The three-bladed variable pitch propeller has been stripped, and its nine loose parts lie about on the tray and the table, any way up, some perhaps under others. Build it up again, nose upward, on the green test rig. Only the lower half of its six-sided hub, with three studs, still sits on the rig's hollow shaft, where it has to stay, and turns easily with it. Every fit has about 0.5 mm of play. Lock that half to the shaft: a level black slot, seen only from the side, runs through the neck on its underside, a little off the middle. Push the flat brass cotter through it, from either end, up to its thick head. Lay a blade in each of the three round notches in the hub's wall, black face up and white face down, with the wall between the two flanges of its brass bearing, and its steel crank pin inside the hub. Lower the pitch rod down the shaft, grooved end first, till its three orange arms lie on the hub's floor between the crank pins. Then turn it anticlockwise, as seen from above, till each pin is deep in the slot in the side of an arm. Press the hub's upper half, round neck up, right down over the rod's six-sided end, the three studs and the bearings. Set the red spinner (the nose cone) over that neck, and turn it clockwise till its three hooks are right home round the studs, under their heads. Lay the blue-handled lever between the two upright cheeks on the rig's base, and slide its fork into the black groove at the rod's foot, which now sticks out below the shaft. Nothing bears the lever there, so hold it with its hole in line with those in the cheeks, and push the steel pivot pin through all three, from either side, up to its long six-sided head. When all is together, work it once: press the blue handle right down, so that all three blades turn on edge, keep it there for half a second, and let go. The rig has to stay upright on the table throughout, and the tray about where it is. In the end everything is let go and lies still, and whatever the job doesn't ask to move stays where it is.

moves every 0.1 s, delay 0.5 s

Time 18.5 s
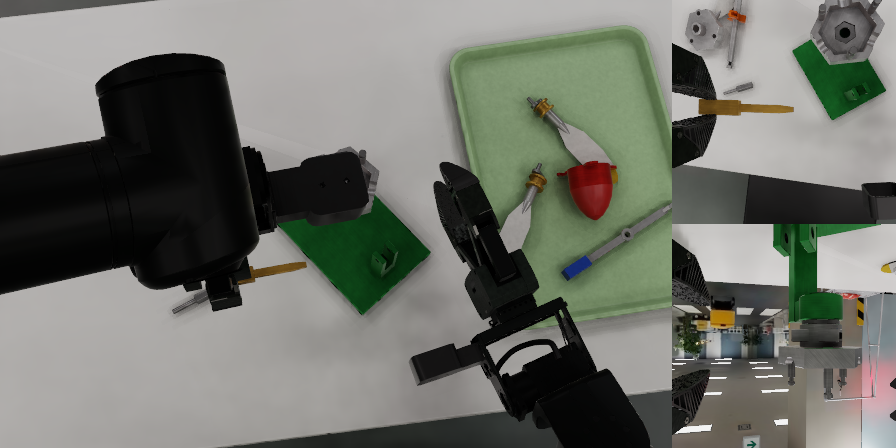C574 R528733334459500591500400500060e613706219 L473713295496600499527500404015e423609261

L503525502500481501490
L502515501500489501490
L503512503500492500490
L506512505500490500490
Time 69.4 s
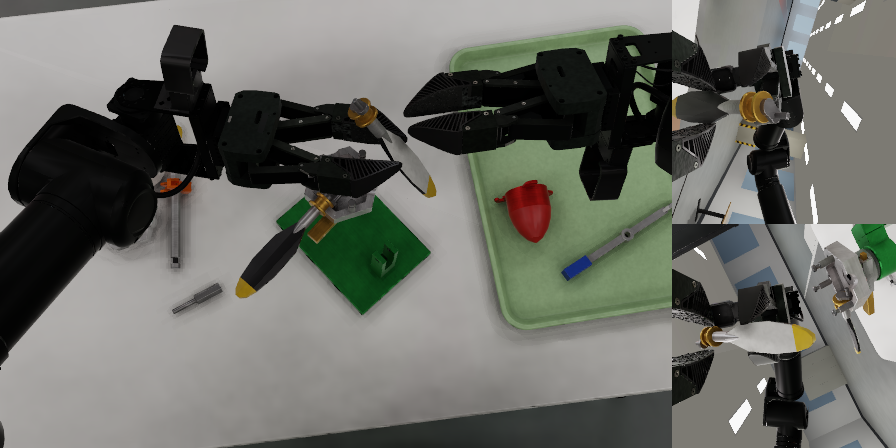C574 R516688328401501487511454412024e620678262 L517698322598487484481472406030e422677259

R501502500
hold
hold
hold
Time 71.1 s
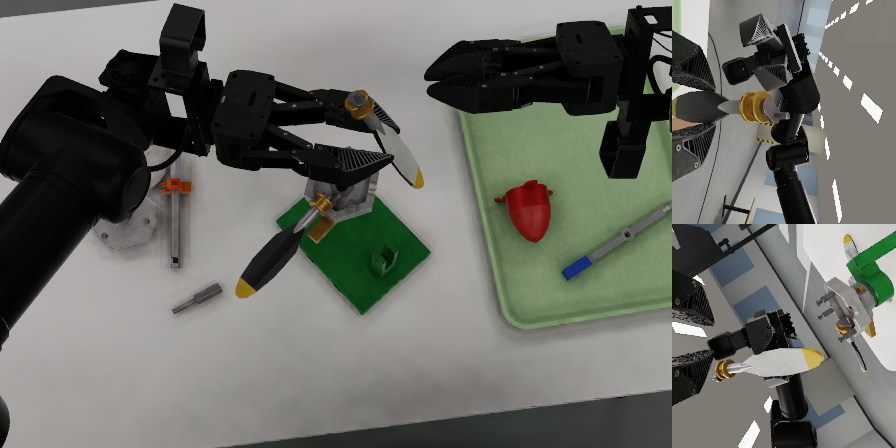C574 R521691341400504494502444417024e616676268 L515699325598497478478478405030e424673262

R498498508 L497502505507504508490
L494505506511507511490
L495502509514508512490
L494503509513508513490
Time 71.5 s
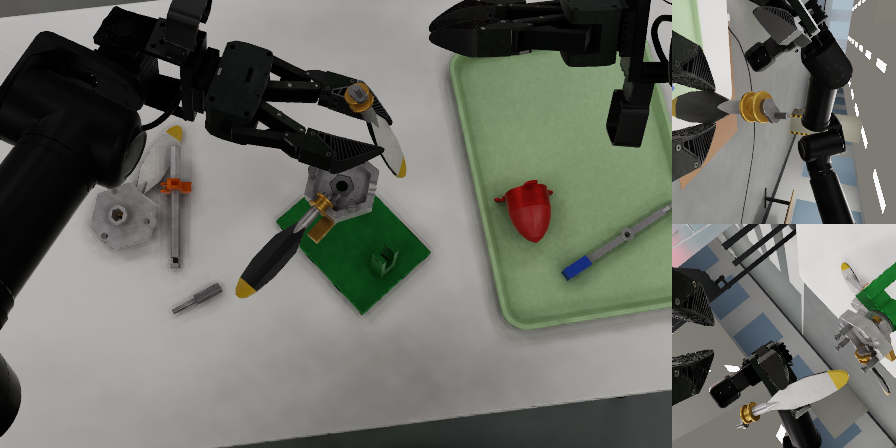C574 R522693355401510503492434425024e609672275 L512700327595511472473486405030e428669266

L493503509513508514490
L494503509513507513490
L494503508513507513490
L493504508513508514490
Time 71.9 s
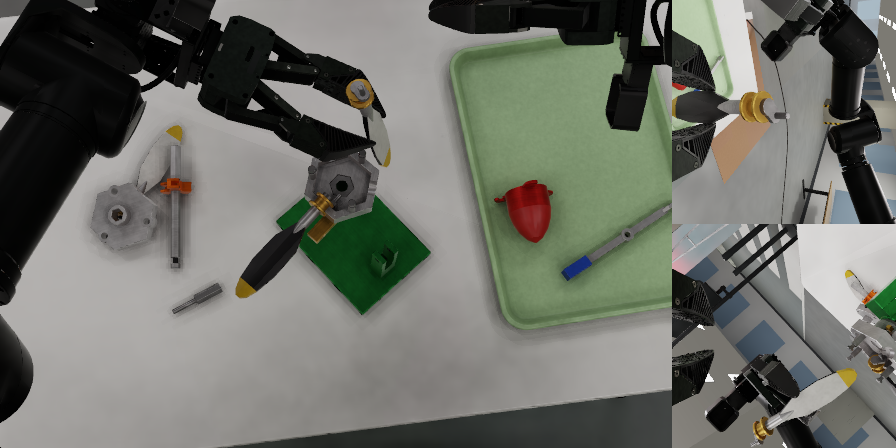C574 R522693359401510504490432427024e605670278 L511701329590527467467495406030e432664270

L494503508513508513490
L494503508513508513490
L493504507513508513490
L494503508514508513490
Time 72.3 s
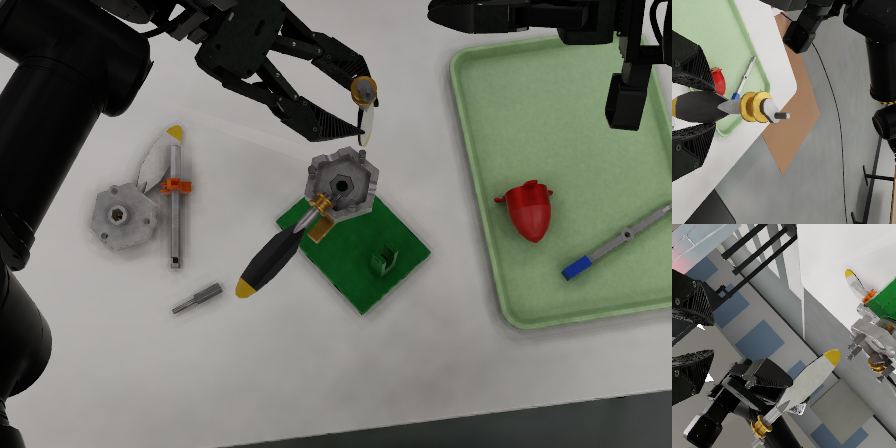C574 R522693359401511504490432427024e605669279 L507703333577553465456505411030e438656274

L494504507513508513490
L495503506513508513490
L495504506513508513490
L494503506513509514490
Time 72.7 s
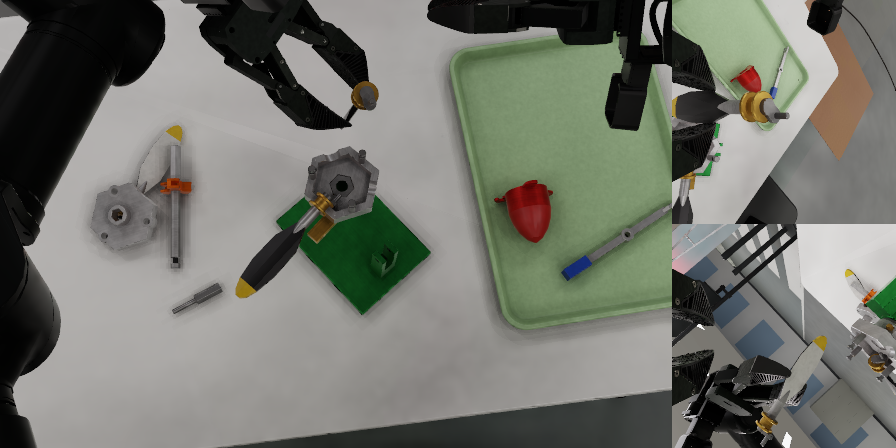C574 R522693359401511504490432427024e605669279 L505704336561573468444511418030e441650276

L493504506513509514490
L495504506513509513490
L494505506513508513490
L494505506513508513490
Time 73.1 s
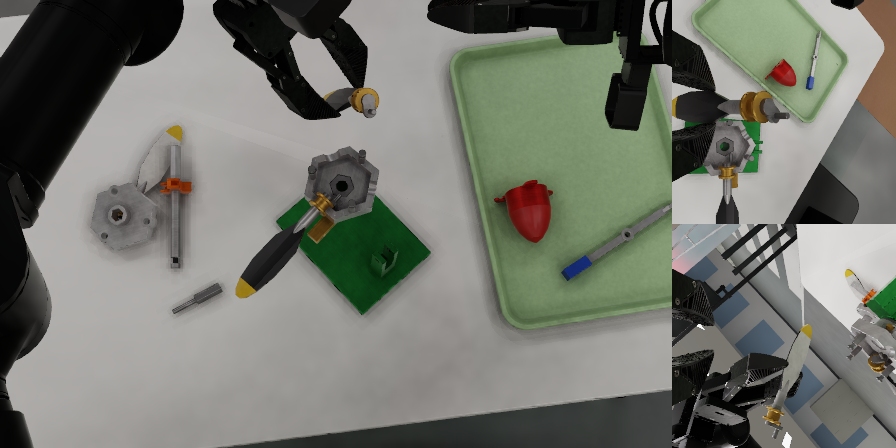C574 R522693359401511504490432427024e605669279 L502706339545586476434514426030e442644277

L494505506513508513490
L493505507513508514490
L493506506512508514490
L494507506512508513490e499495499
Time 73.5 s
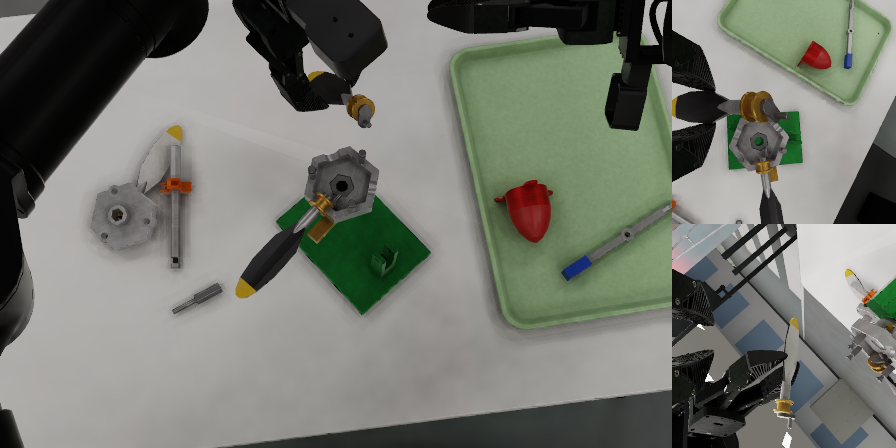C574 R522693359401511504490432427024e605669279 L499708343522597491422512438030e442636277

L493508506513509513490e498498499
L496508505513509512490
L495510505512508513490
L494511505512508513490
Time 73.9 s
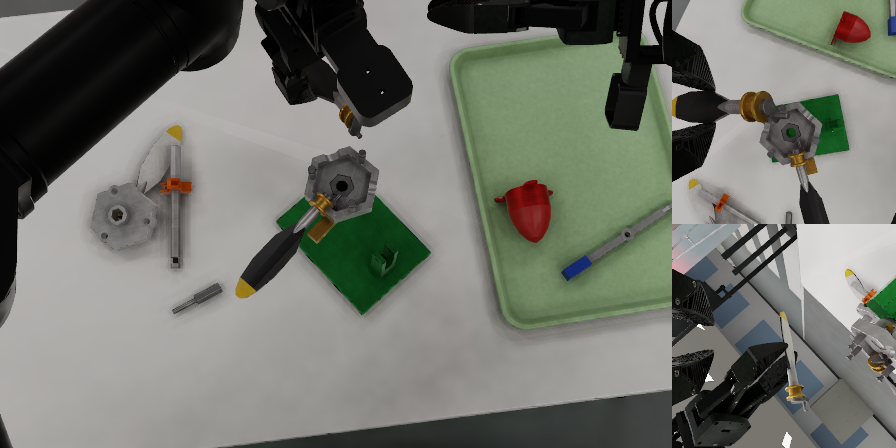C574 R522693359401511504490432427024e605669279 L497709346503600508414506449030e441630276

L497512503511508512490
L497511501509506510490e501507502
L499508500506504506490e499510501
L501508498502502502490
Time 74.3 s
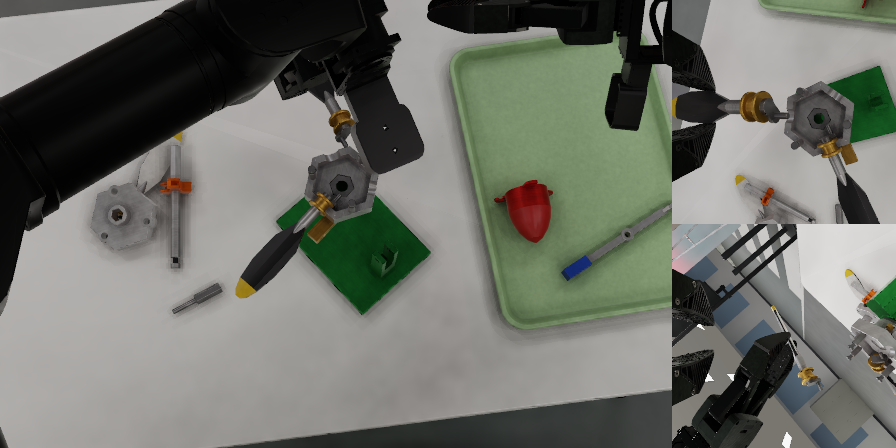C574 R522693359401511504490432427024e605669279 L494712349488596524409499459030e442629276

L500506499
L500507500502501501490
L500509500
L499510499501501502490
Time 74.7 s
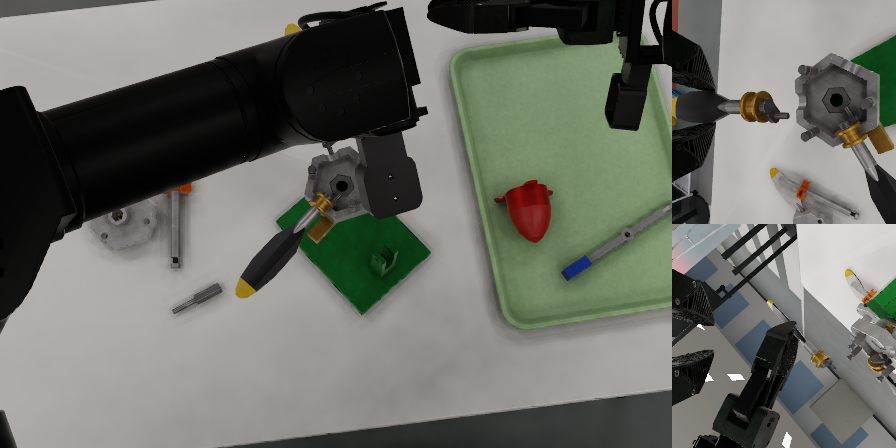C574 R522693359401511504490432427024e605669279 L492717350476588540406489467030e443629276

L499506500e499511501
L500503499e497510501
hold
hold
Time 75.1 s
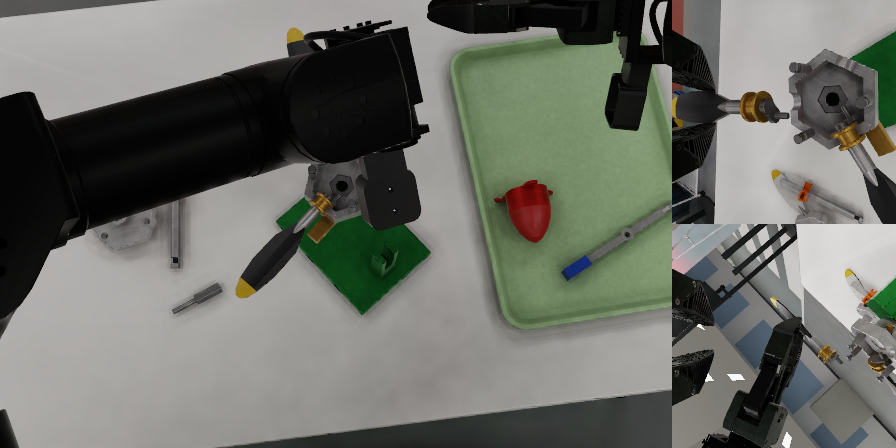C574 R522693359401511504490432427024e605669279 L493718350475587542406489468030e443631277

hold
hold
hold
hold
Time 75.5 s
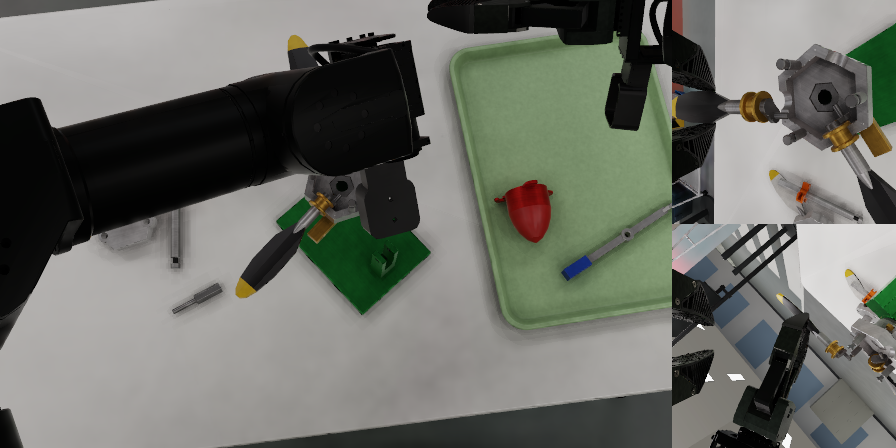C574 R522693359401511504490432427024e605669279 L493721350474587542406487469030e443634277

hold
L501506499501500498490
L501512498501500496490
L500511497
L500509498500499498490
L501509499501499498490
L501509499501500498490e494512499
L500508499e495511499
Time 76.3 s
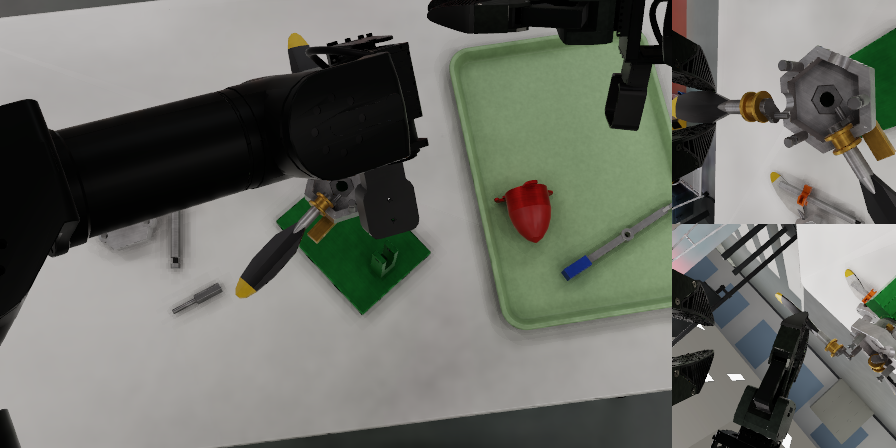C574 R522693359401511504490432427024e605669279 L493722350476587544406490468030e442635277

L501508498
L502505499
L501505500
L501507500
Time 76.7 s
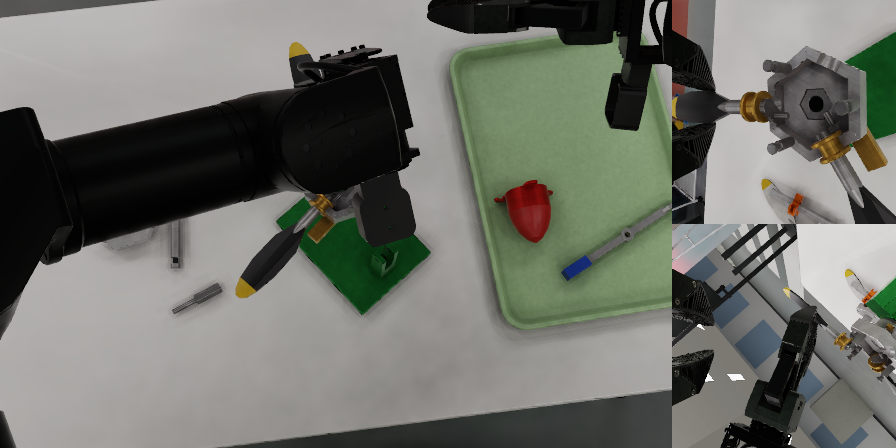C574 R522693359401511504490432427024e605669279 L493726350478587545406493468030e440638276

L501506500
L500504500
L500502500
L500502499
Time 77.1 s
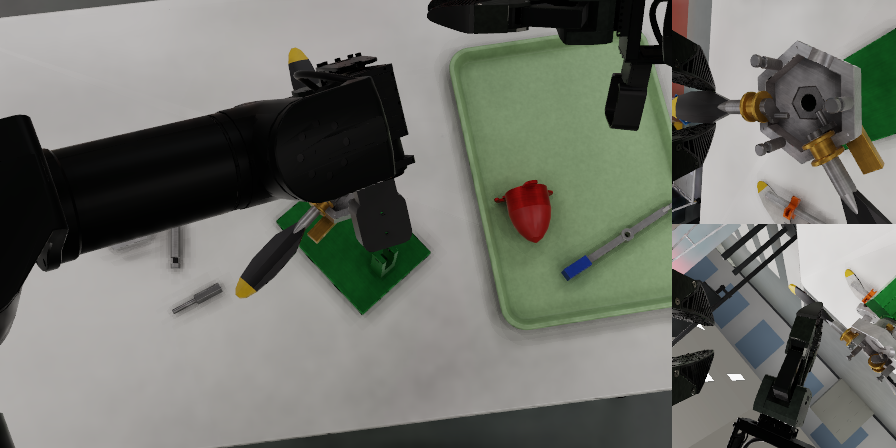C574 R522693359401511504490432427024e605669279 L493728350479587545406494468030e439640276

L500502499
L500502500
hold
hold
